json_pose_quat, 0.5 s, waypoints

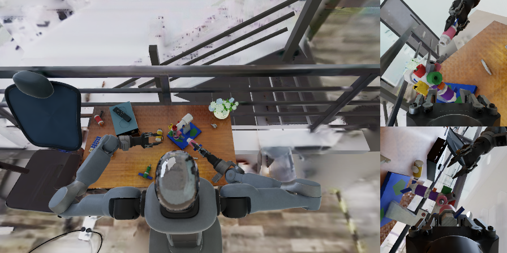R 373 -67 186, 70 71 -5, -26 32 91, 34. L 425 131 153, 24 -90 -36, -74 6 -67, 44. Camera -157 -35 1370, 48 -1 -88, -2 -100 0
{"right": {"position": [0.373, -0.067, 0.186], "rotation": [0.388, 0.130, 0.714, 0.569], "gripper": 0.034}, "left": {"position": [0.425, 0.131, 0.153], "rotation": [0.142, 0.408, -0.715, 0.550], "gripper": 0.044}}

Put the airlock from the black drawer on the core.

{"right": {"position": [0.372, -0.059, 0.166], "rotation": [0.502, 0.003, 0.705, 0.501], "gripper": 0.000}, "left": {"position": [0.425, 0.130, 0.153], "rotation": [0.142, 0.407, -0.716, 0.550], "gripper": 0.046}}
